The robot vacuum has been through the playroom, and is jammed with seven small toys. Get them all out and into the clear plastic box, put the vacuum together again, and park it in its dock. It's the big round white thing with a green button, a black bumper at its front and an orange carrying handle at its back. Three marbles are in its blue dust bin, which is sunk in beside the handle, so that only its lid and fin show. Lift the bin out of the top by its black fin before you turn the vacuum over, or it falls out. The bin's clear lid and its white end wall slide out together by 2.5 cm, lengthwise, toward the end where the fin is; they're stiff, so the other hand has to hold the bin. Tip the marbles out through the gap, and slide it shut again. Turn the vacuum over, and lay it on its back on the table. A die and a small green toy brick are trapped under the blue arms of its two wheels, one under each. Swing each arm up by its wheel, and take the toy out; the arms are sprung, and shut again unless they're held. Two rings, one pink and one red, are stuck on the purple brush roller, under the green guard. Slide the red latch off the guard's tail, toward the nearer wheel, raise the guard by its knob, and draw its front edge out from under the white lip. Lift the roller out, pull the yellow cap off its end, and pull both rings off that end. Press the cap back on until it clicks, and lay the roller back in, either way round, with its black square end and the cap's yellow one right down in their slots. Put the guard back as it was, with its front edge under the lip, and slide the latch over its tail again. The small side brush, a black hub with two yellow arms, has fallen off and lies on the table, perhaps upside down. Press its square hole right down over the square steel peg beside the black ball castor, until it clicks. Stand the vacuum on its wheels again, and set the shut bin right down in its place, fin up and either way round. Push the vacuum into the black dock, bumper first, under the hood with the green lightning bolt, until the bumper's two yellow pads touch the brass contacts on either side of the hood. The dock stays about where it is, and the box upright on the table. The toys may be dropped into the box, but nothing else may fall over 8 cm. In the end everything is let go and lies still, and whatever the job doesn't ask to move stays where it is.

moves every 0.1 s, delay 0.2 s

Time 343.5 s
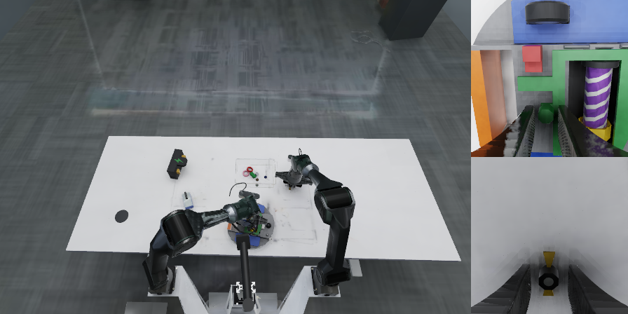C558 R557762376501600506596500472030 L502752330495599509598507479019

L511497499
R500500500499500500470 L508497500
R500500500499500500470 L505497500
R500500500499500500485 L503497500
R500500500500500500486 L503497500
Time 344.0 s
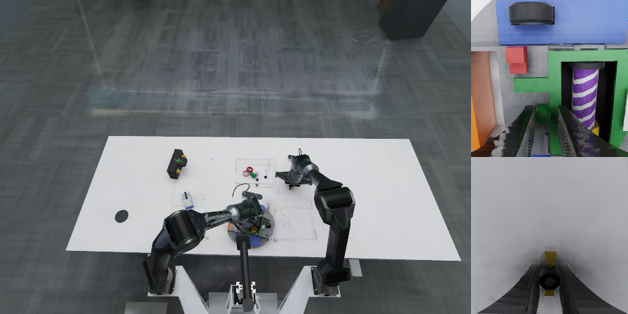C558 R557762376501600506596500472015 L505752329496599510598506479019

R500500500500500500486 L503497500
R500500500500500500486 L503497500
R500491499 L502497501500500499506
R500481499 L500497502500500499506
R500474500 L499486501
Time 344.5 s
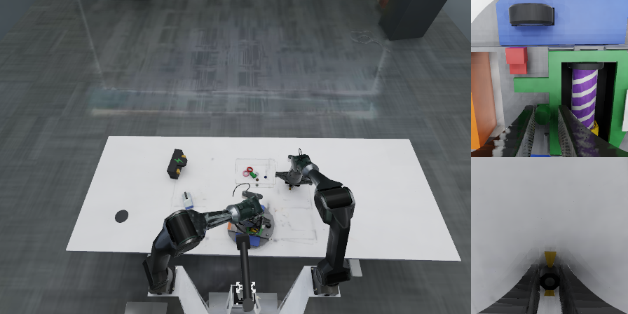C558 R557762376502600506596500472015 L505751330495599510598507479021

R499468500 L499473500
R499475501 L496471509501500498500
R499484501 L495475516502501496500
R499491500 L494483519502501495500
R499493501 L494490515501500497500
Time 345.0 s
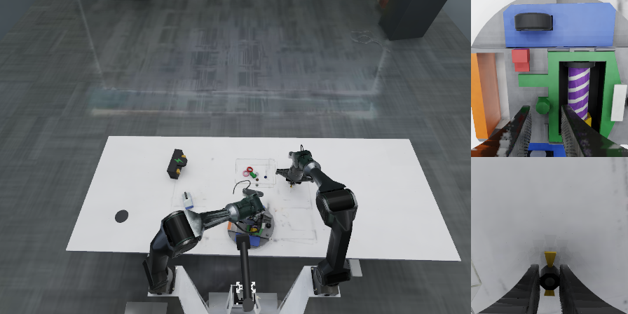C558 R557755375502600505596499472015 L505745331497599512598506479024

R499493501 L495492514501500496500
R499493501 L496492513501500496500
R499494501 L496492513501500496500
R499496501 L497493512501500496500
L498493511501500496500
